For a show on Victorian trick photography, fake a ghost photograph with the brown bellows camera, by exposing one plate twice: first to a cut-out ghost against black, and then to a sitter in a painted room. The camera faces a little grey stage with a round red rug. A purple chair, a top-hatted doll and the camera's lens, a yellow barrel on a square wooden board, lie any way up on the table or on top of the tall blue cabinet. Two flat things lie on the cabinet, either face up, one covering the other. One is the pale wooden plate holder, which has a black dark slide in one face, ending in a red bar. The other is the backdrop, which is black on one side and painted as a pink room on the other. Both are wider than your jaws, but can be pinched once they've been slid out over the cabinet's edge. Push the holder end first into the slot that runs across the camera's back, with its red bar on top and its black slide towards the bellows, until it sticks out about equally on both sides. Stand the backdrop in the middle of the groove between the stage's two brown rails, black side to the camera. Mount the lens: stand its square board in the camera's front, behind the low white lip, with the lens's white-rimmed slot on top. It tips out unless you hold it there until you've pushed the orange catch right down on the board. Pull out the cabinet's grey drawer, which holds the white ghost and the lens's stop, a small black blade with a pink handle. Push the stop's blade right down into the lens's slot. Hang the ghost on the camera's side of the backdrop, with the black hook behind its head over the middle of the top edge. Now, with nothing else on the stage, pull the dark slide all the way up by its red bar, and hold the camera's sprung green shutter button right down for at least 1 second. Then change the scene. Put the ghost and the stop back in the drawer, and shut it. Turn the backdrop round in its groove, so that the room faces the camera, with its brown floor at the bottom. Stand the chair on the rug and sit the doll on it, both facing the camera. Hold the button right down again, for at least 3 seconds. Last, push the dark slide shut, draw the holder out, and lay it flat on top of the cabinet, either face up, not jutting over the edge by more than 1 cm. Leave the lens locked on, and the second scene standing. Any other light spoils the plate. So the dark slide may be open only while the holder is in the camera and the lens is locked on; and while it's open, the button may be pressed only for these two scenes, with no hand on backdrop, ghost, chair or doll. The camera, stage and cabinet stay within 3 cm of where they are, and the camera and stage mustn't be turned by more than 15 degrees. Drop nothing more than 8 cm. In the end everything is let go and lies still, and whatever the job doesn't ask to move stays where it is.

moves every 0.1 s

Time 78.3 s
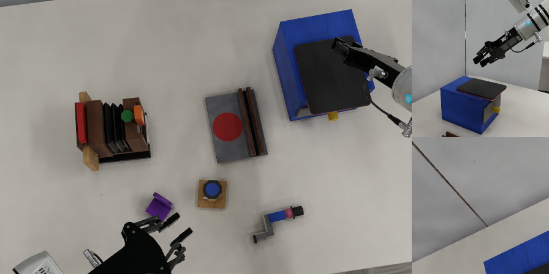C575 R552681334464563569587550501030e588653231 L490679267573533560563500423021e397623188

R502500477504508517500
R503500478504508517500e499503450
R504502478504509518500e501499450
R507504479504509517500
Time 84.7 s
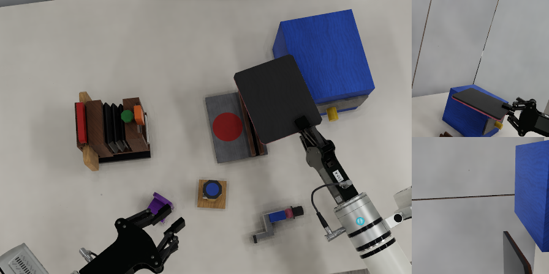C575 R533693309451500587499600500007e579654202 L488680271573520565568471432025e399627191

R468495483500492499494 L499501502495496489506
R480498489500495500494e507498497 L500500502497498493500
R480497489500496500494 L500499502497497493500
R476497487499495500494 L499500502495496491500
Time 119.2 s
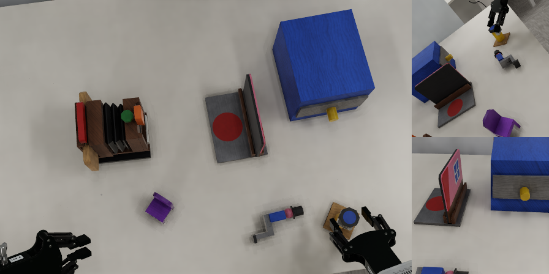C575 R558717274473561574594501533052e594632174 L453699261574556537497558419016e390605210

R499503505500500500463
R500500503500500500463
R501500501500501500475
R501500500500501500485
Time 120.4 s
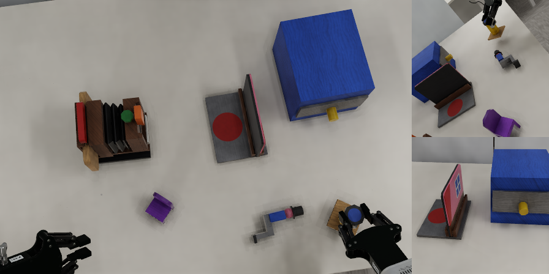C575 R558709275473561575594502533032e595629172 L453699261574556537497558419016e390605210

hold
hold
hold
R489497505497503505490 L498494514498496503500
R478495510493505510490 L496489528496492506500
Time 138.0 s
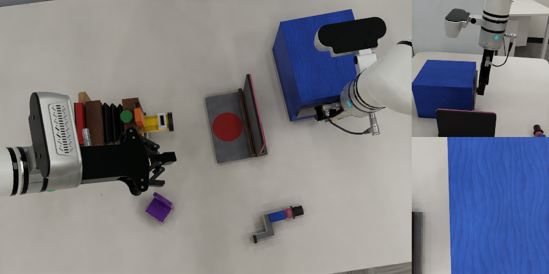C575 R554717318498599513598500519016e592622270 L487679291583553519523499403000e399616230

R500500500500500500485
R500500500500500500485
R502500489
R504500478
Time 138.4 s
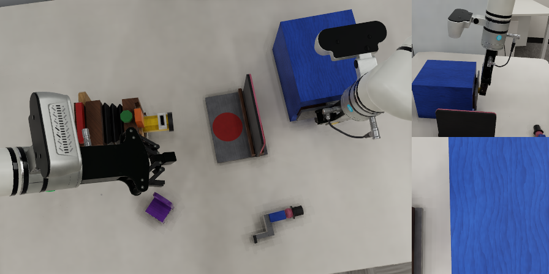C575 R555717315498599513598500519016e593622269 L487679291583553519523499403000e399616230

R506500472e519509484
R506500472e518511482
R506500473
R506500476
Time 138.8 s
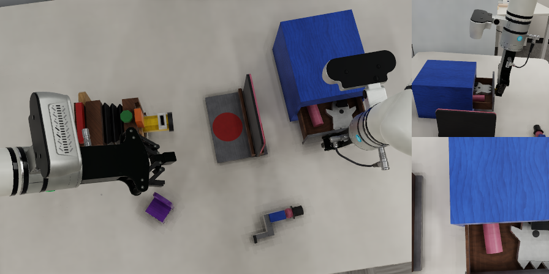C575 R557717305498599513598500519016e600625263 L487679291583553519523499403000e399616230

R504500483
R503500487
R503500487
R503500488
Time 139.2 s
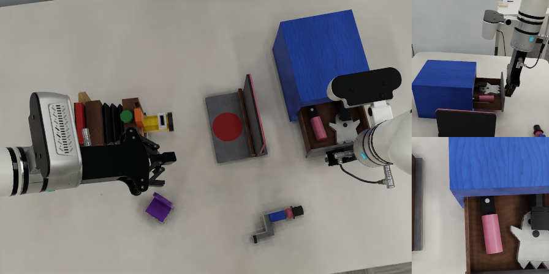C575 R558717299498599513598500519016e603626260 L487679291583553519523499403000e399616230

R503500490
R503500492
R502500495
R502500495
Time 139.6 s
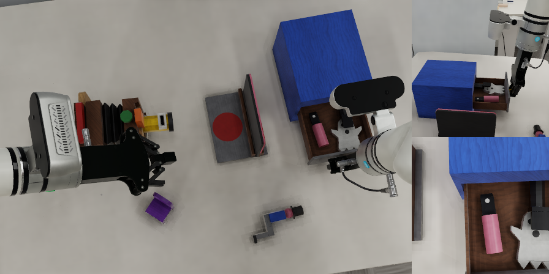C575 R558717296497599513598500519016e605626259 L487679291583553519523499403000e399616230

R502500494
R502500493
R502500494
R501500497e501505496
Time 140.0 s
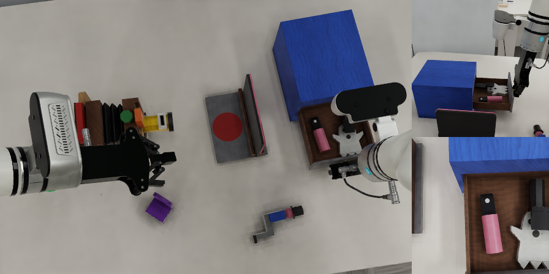C575 R559717294497599513598500519016e606626258 L487679291583553519523499403000e399616230

Re500504497
hold
hold
hold
R501500500500500500514
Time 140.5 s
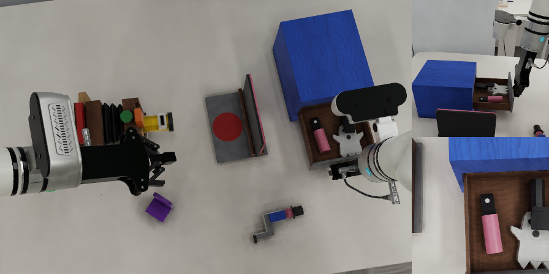C575 R559717294497599513598500519016e606627257 L487679291583553519523499403000e399616230

R501500500500500500509
R500500500500500500507
hold
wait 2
R500489499
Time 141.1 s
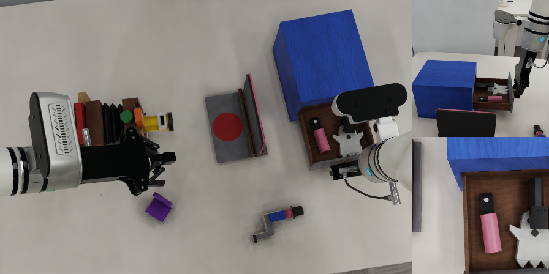C575 R559717293498599513598500519025e606627257 L487679291583553519523499403000e399616230

R500478497
R502472497
R503473497
R495480511497497499500
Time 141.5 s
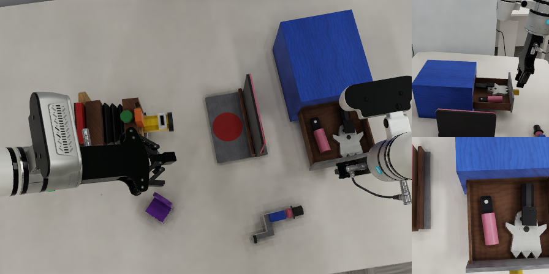C575 R559707293498599512598500520025e607622259 L487679291583553519523499403000e399616230

R488487522493495498500e476493526
R484489526493495499500e470495527
R488495512495497500500
R490500510497499500500
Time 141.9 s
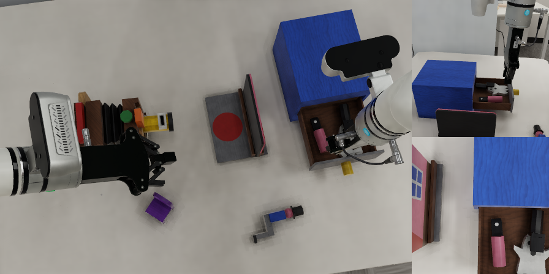C575 R555703301499600505597500525025e599620267 L487679291583553519523499403000e399616230

R490503510497499500500
R489503511
R490503509499499500500
R493503507
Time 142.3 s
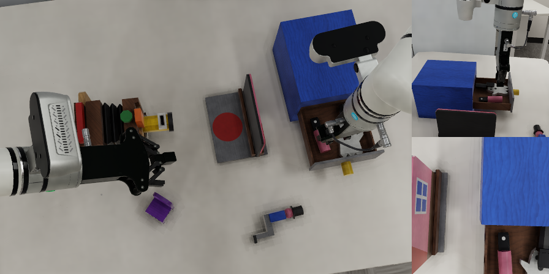C575 R551704306499600503596500526025e593620271 L487679291583553519523499403000e399616230

R494502505499499500500
R495502504
R495502504499499500500
R495502503
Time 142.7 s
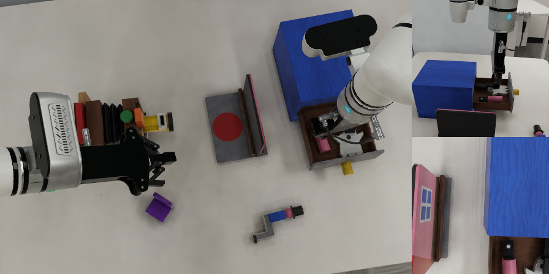C575 R550705308499600502596500527025e590619272 L487679291583553519523499403000e399616230

R496502503499499499500
R497502502
R498501501
hold
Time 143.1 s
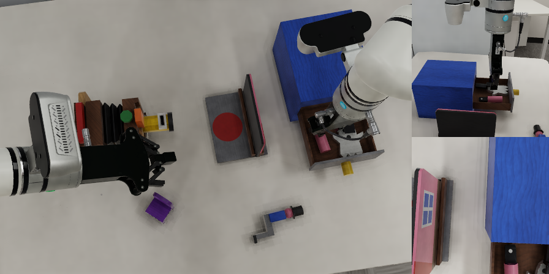C575 R549705309500600501596500528025e588620273 L487679291583553519523499403000e399616230

hold
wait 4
R499515499
R499529499499501500500
R500530498
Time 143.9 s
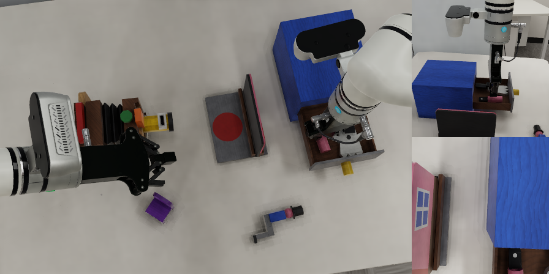C575 R549712309500600500596500528025e587622272 L487679291583553519523499403000e399616230

R499523499
R499515499
R500510499
R501504500500500500481
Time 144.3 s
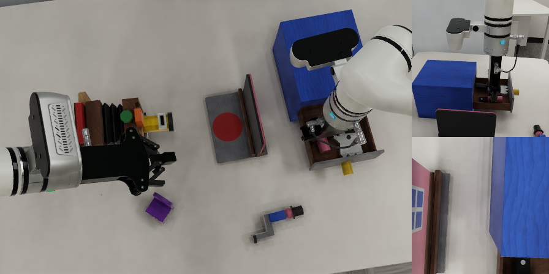C575 R548718308500600500596500527021e585625271 L487679291583553519523499403000e399616230

R501502500500500500481
R501500500500500500490
R501500500500500500490
R501500500500500500490
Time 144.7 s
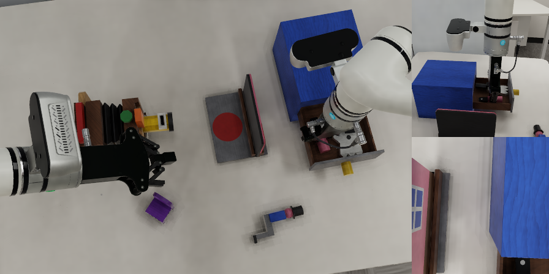C575 R548718309500600500596500528016e585625271 L487679291583553519523499403000e399616230

R501492500
R501483500
R501478501
R501477502
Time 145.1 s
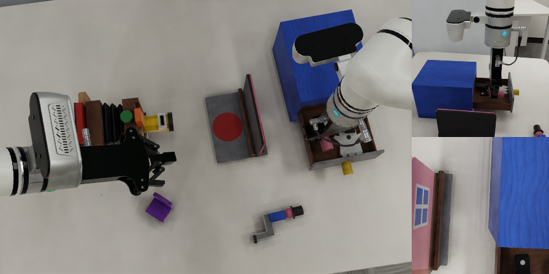C575 R548712308500600500596501528016e586622272 L487679291583553519523499403000e399616230

R501477502
R500477502e503495501
R500486502e501500500
R501496501
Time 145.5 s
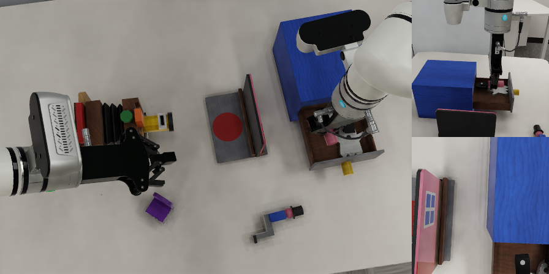C575 R548705309500600500596500528016e588621273 L487679291583553519523499403000e399616230

hold
hold
hold
R492494497501503507490 L488492498
R484488494502506514490 L476484495
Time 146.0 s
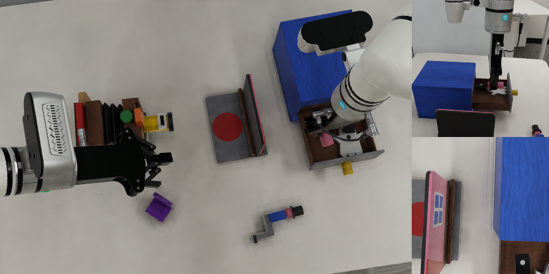C575 R545703308493600501597507525016e590622271 L485677290583553519522499403000e398615228

R484487493502508517490 L480490496508498501500
R484488493502508517490 L491499495515497501500
R482489492502508517490 L498506493518496501539
R481490492502508517490 L498507496518494501539
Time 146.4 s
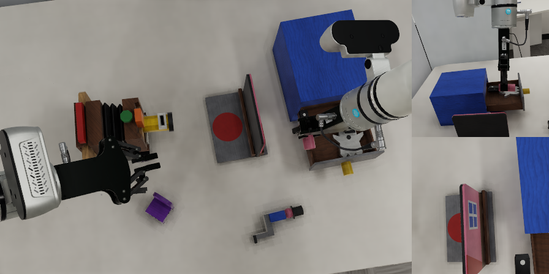C575 R537698305469595506594530515016e600626263 L481676289581549533525522406018e395618216

R481492492501508517490 L503508494518494500531
R480493492501508517490 L505509494518495500511
R478494492501508517490e506525469 L507510494518495499500
R477495491501508517490e502526467 L508510495518495499500
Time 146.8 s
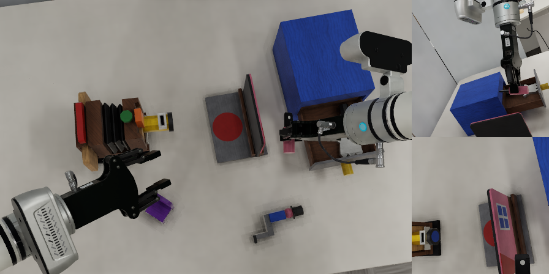C575 R529695303448584513585552506016e605634251 L483679287578538550530548417039e400630200

R476496491500508518490 L510511494517495499500
R476495492500508518490 L511511495517495499500
R477496493501508518490 L512511495517495498500
R477496493501508518490 L513510494517495497500
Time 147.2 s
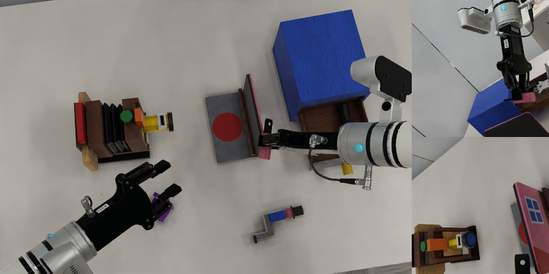C575 R520693300431569521571571499017e604643238 L486684285574524563532569435039e416644186

R478496494500508518490 L513509494518495497500
R478496494500508518490 L512508495518495497500
R479497494500509519490e477520463 L512506496518495497500
R479497494500509519490e474518464 L511505497518495498500
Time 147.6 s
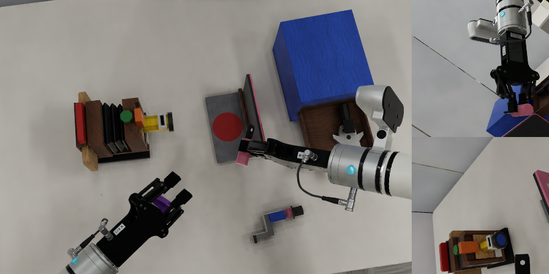C575 R512692297419550530551586494017e597650223 L490689282570506571535584459039e435652182

R480497495499509519490 L508501499510497497500
R481497495499509519490 L505497501502499497500
R482497495499509519490 L502497502
R485496497499508517490 L501499500e492498501
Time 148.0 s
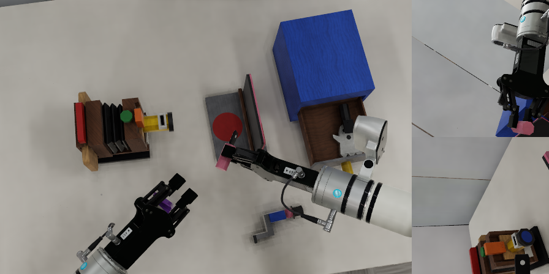C575 R505691295413529539527596491017e587654213 L491689282569500573538585464039e439654183

R490496499499505512490e492502493 Le490498501
R491497499500504511490e496501496
R495499499500505510490
R493498498499505511490
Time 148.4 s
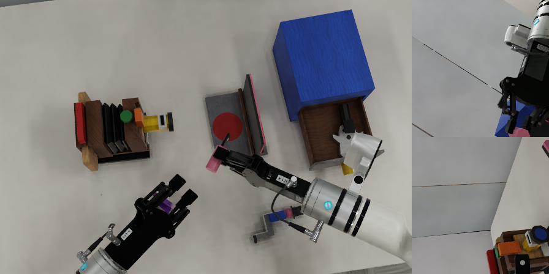C575 R502691295412515545512599490017e583655210 L491689282569501573537585464039e437653183

R494497499500503508490
R494497499500503508490e498501501 Le491498503
R495496499500505510490e497501502 Le490498503
R496498499499505511490 L498501500
